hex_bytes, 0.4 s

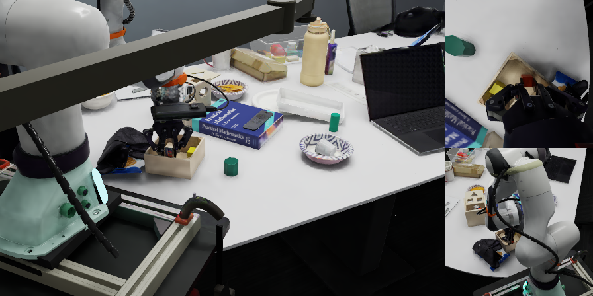R -147 633 1025, -4 99 -12, -94 -8 -33, 29. Camera 666, 0 50 86, 100 0 0

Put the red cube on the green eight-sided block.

8108097C5808806801FFE
